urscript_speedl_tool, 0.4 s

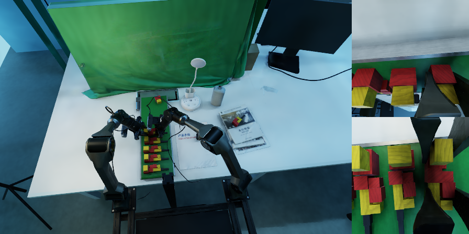R -131 981 511, -42 91 2, 0 -3 100, 35. L -199 986 504, 49 87 1, 0 -1 100, 28. Camera 1040, -1 85 53, 100 2 0

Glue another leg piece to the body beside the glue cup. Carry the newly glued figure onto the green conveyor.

speedl(in_tool([-0.011, -0.003, 0.016, 0.02, -0.02, 0.01]), a=5) # right
rq_move(255) # right
speedl(in_tool([0.005, 0.000, 0.002, -0.01, 0.02, 0.01]), a=5) # left
rq_move(255) # left
